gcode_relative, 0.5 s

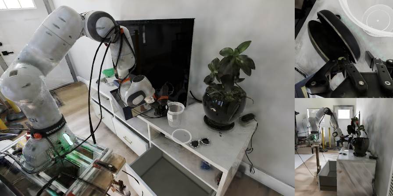R 524 -292 548, 37 -24 -90, -91 -30 -29, 42. Camera -203 -629 1168, 73 45 -52, 48 -88 -9

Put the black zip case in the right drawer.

G91 G1 X1.3 Y-0.5 Z-1.1 A-0.1 B-0.1 C-0.2 S1.7
